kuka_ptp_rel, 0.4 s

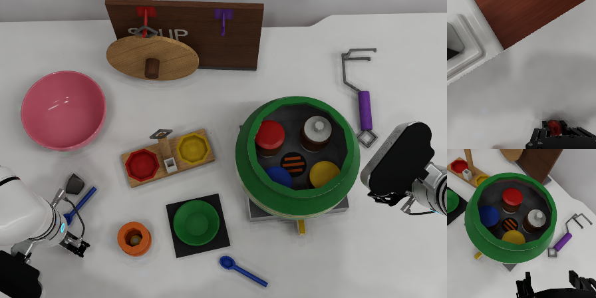R joints 38 51 -149 -120 -132 -46 -154, 339 -247 172, 41 13 -90, 73 -64 24, 61. L joints -37 -82 150 81 116 59 -18, 273 266 18, 0 0 -100, 50 87 0, 23. Camera 99 11 1040, 31 -1 -95, -4 -100 0

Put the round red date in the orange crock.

R: GRIP(62.0)
L: PTP_REL {A1 -1.38, A2 5.36, A3 -2.09, A4 7.76, A5 -2.39, A6 4.07, A7 -2.78}
L: GRIP(18.9)
